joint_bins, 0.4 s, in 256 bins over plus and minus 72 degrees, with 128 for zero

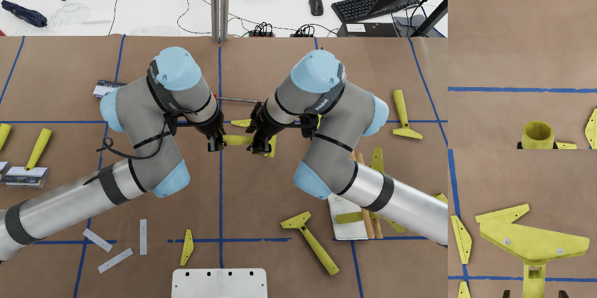R joints 38 -54 98 -80 122 159, 464 -86 146, 0 28 -96, -100 1 0, 53. L joints -35 -138 -88 -102 -121 -161, 466 -6 148, 0 -28 -96, 100 -2 0, 28. Camera 188 6 779, 36 -2 -93, -2 -100 2

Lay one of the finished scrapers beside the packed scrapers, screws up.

138 123 137 115 137 102 152 128 128 128 128 128 128 0
